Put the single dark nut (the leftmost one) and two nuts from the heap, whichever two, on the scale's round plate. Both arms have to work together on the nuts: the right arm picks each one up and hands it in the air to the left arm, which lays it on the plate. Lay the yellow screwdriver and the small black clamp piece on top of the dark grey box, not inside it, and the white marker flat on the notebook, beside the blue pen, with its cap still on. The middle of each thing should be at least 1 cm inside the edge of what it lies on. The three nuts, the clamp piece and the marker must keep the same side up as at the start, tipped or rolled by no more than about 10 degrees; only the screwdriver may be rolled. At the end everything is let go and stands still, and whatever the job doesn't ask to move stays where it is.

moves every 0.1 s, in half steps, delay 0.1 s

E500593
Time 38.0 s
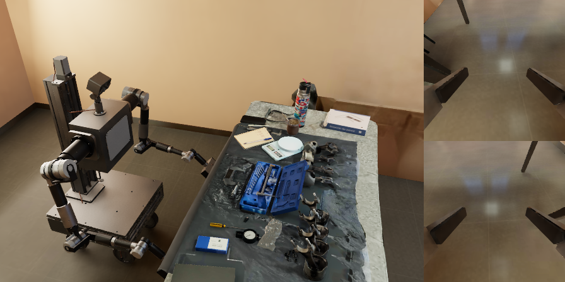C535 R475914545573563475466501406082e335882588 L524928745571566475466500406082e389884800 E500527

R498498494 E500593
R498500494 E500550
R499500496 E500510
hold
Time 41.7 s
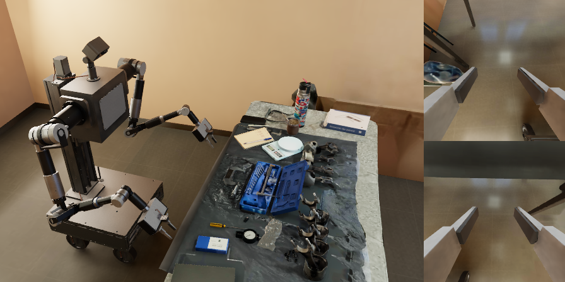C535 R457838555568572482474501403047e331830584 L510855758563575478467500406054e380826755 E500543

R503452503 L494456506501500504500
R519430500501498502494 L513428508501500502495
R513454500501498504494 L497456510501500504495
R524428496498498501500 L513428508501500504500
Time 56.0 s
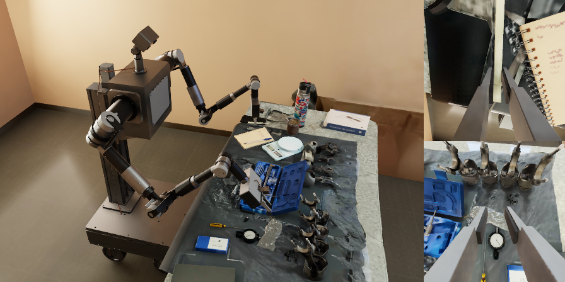C535 R559783535562578491485501401022e450787552 L571821765508600500497500400009e495799753 E500543

L497444476
L500468485
L503490495
hold
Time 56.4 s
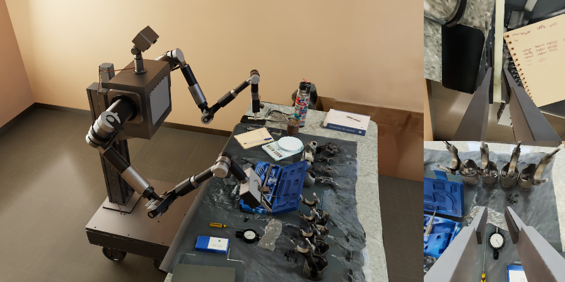C535 R559783535562578491485501401022e450787552 L570813762509600500497500400009e498797751 E500543

hold
L499502490500498500492e497502497
L495508470500492500492e488504489
L487516443502486501492e479510479
L480522420502480501492e471512473
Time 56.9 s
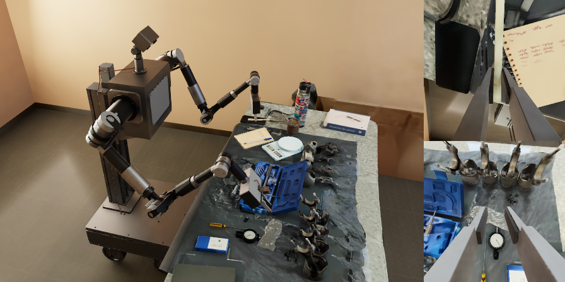C535 R559783535562578491485501401022e450787552 L569815756508600501504501400009e496798749 E500543

L473524404500478500492e466514468
L467524395500476500492e463514465
L465520396500476500492e464512465
L466516406499480498492e468508468
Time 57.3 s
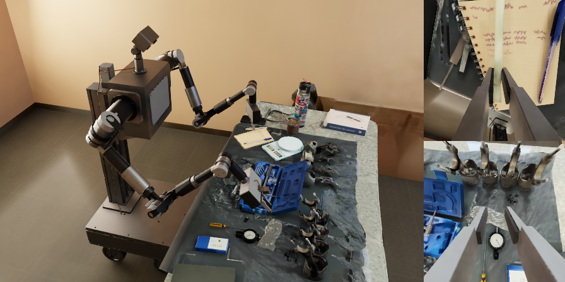C535 R559783535562578491485501401022e450787552 L563820735508600503523501403009e489800743 E500543

L472512427498486499492e472506477
L481506456498492501492e483504486
L493502483e494500493
L499500496
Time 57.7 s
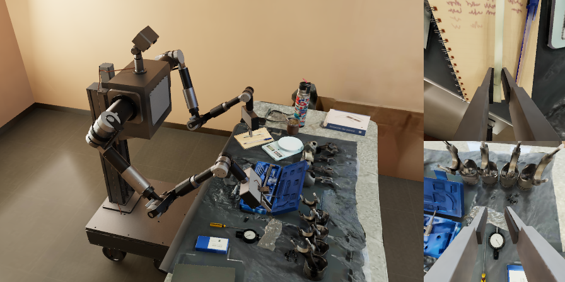C535 R559783535562578491485501401022e450787552 L559821725509600502530499405009e485801739 E500543

hold
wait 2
L502508499
L502518499
L500520500e500510534
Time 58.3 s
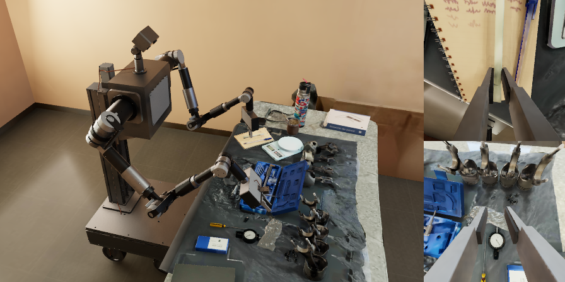C535 R559783535562578491485501401022e450787552 L560823724509600502530499405009e485802740 E500543

L500516500501500498492e504512543
L501512504
L501508502
L500504500500500500514
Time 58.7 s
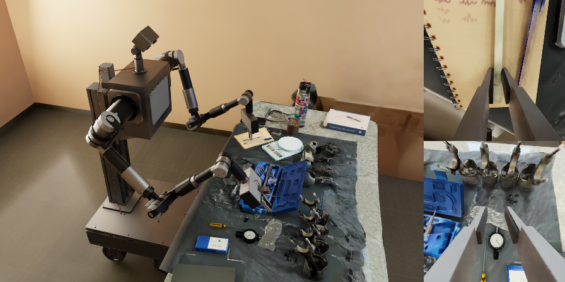C535 R559783535562578491485501401022e450787552 L560826724510599503530500405009e485803744 E500543

L500500500500500500508e506500515
Le506500515
hold
hold
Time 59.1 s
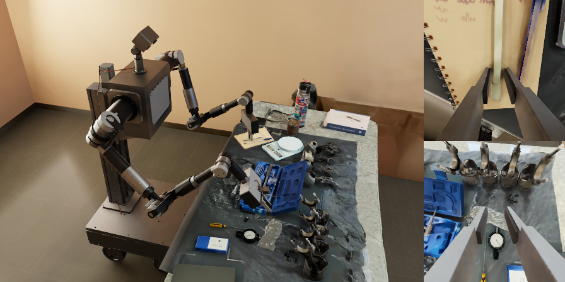C535 R559783535562578491485501401022e450787552 L560826724510599503530500405018e485804746 E500543

hold
hold
L501480498
L503460495
L514454485501510489500
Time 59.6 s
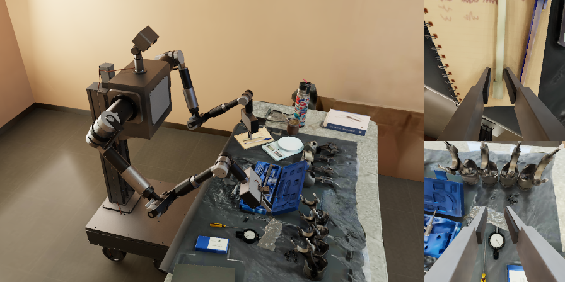C535 R559783535562578491485501401022e450787552 L560823724509600503530500405017e487803747 E500543

L520458477502518479500e517498528
L523460472503520476506e515502537
L526460474505520475506
L525462472505520475500
